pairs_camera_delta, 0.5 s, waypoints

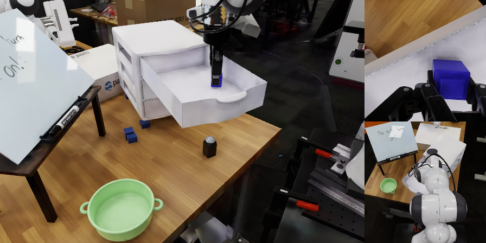R 99 -130 801, 4 80 59, -5 60 -80, 37. Camera 599, 0 -82 -57

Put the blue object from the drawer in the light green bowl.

position x=+1 y=+0 z=-2 rotation rx=-0.5 ry=-0.2 rz=+0.3 grip=-37
